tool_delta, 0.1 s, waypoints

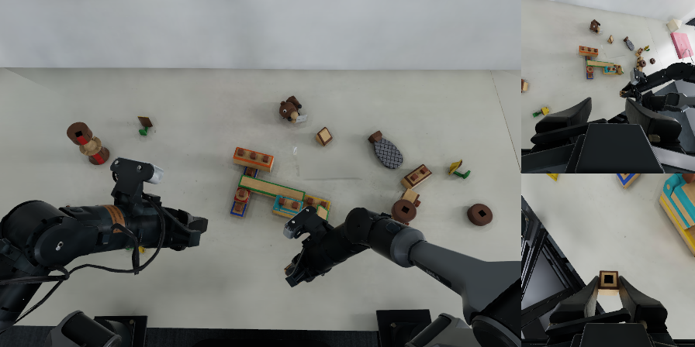R 74 778 139, -46 88 -13, 66 44 61, 31. L -119 559 174, 52 80 31, 84 -40 -37, 55. Camera 849, 0 91 42, 100 0 0

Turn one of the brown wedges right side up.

R501488492511502539469 L474508553482475485501
